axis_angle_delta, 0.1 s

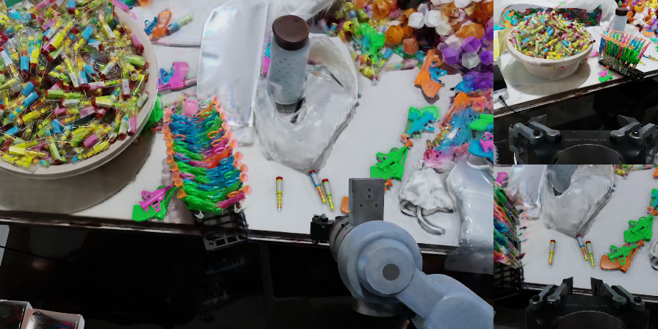R 545 -66 80, 52 13 -85, 10 -99 -9, 26. L 295 453 186, 76 -31 -56, -36 -93 3, 103. Camera 112 24 1093, 46 4 -89, 9 -100 0

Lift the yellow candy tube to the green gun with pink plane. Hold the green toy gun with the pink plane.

right position: 1.7 2.1 0.0; rotation: -0.29 0.95 -0.09 5.2; gripper: 2.5
